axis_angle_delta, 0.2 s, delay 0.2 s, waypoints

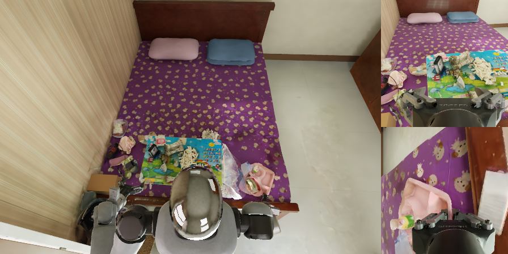R 357 -526 21, 66 -26 -71, -71 10 -70, 9. L 294 337 511, 77 -22 -60, -25 -97 4, 102. Camera -157 3 1712, 56 2 -83, 0 -100 -2

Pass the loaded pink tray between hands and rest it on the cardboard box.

right position: 0.0 -0.6 4.2; rotation: 0.07 -0.68 -0.73 0.6; gripper: 0.0
